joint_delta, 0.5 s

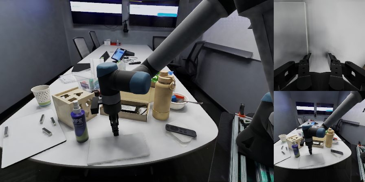R joints -169 -60 109 -136 -92 -36, 523 230 23, -5 -5 -100, 73 -68 0, 36. Camera 187 565 446, 51 -75 -43, -82 -57 3

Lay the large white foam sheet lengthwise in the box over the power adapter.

R546474535493501545499
